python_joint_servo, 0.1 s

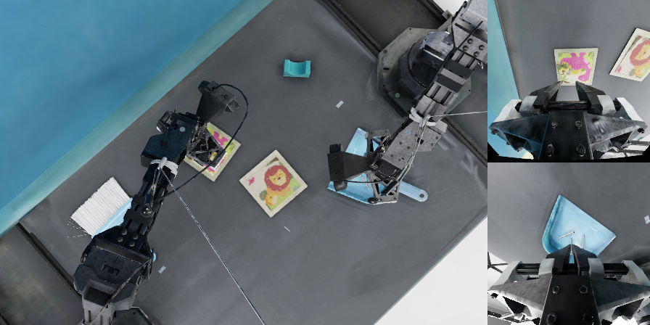R joints 19 -2 48 2 43 54, -84 -218 41, -1 2 -100, 80 -60 -2, 2. L joints 28 31 -6 -1 64 16, 220 38 54, 0 -2 -100, -98 -21 0, 33. Camera -37 123 1396, 12 -10 -99, -67 -74 0
right.servo_j([0.325, -0.027, 0.830, 0.032, 0.742, 0.936])
right.gripper.move(0.002)
left.servo_j([0.481, 0.539, -0.107, -0.010, 1.113, 0.278])
left.gripper.move(0.033)

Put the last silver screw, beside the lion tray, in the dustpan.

right.servo_j([0.325, 0.021, 0.839, 0.036, 0.710, 0.935])
right.gripper.move(0.000)
left.servo_j([0.489, 0.551, -0.094, -0.011, 1.114, 0.286])
left.gripper.move(0.034)
